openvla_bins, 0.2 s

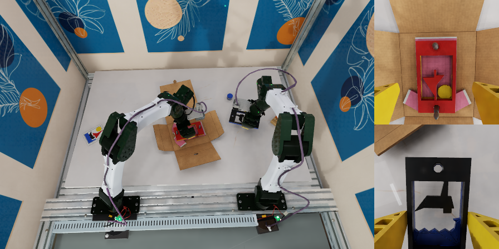R 277 -32 1023, -26 37 89, 29 -85 44, 72. L 5 3 1019, 34 39 86, 27 83 -48, 92. Camera 956, -2 -50 -86

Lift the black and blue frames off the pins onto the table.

128 135 140 129 128 128 165 128 128 128 128 128 128 255
